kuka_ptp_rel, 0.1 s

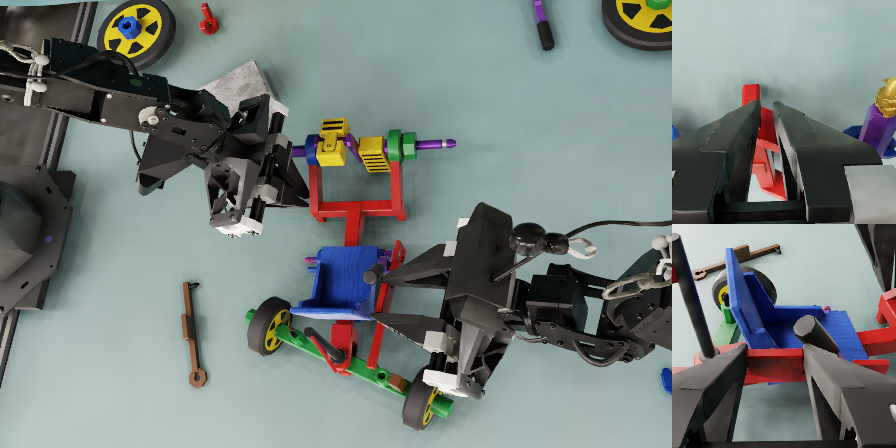R joints 31 8 57 46 -55 -16, -89 -73 106, 13 95 -29, 99 -15 -5, 29. L joints 10 10 33 -24 25 -146, 46 56 42, -7 -40 -92, 100 -6 -5, 6. Camera -244 -205 707, 34 29 -89, 10 -96 -27

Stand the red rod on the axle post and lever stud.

R: PTP_REL {A1 -0.01, A2 0.04, A3 -0.04, A4 -0.08, A5 -0.05, A6 0.08}
R: GRIP(16.6)
L: GRIP(5.5)
